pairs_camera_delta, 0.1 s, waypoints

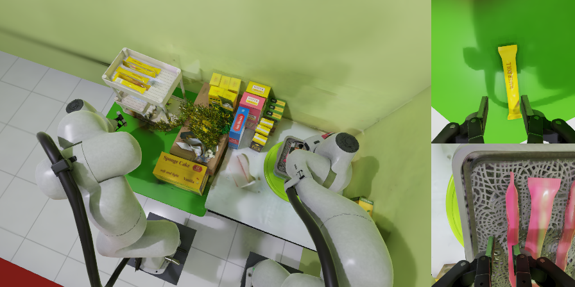R 378 116 978, 0 35 94, 38 -86 33, 27. L -510 -10 1154, 1 37 93, 62 73 -30, 49. Camera 1134, 0 -36 -93

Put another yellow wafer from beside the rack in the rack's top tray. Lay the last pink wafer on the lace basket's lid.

R: position x=+1 y=+1 z=+0 rotation rx=+0.0 ry=+0.7 rz=+0.9 grip=-1 | L: position x=-1 y=+15 z=+11 rotation rx=+1.1 ry=-1.1 rz=-1.7 grip=-1
